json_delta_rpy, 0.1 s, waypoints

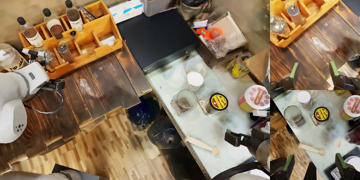R 369 -331 357, 49 11 -87, 19 -98 -1, 90. L 377 391 377, 53 3 -85, 7 -100 1, 68. Camera 144 0 1051, 38 10 -92, 26 -97 0

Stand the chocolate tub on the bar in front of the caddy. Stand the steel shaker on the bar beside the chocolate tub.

{"right": {"position": {"x": 35.3, "y": 33.0, "z": -38.1}, "rotation": {"roll": 2.1, "pitch": -3.4, "yaw": 12.0}}, "left": {"position": {"x": 40.4, "y": 47.0, "z": -6.8}, "rotation": {"roll": 0.6, "pitch": -3.2, "yaw": 4.9}}}
